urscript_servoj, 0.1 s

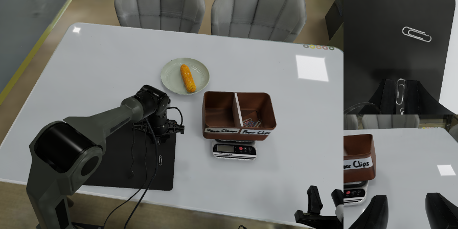R joints -1 14 -8 -9 17 10, 191 -289 177, 95 0 -32, 1 -100 3, 36. L joints -27 111 -75 -4 57 -27, 329 134 37, 0 -3 -100, 6 -100 3, 6. Camera 4 35 733, 52 9 -85, 18 -98 0
servoj([-0.0123, 0.2390, -0.1463, -0.1552, 0.3049, 0.1680]) # right
rq_move(144) # right
servoj([-0.4765, 1.9414, -1.3012, -0.0768, 0.9923, -0.4701]) # left
rq_move(236) # left

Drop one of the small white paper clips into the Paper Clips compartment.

rq_move(145) # right
servoj([-0.4722, 1.9092, -1.3274, -0.0695, 1.0486, -0.4740]) # left
rq_move(249) # left
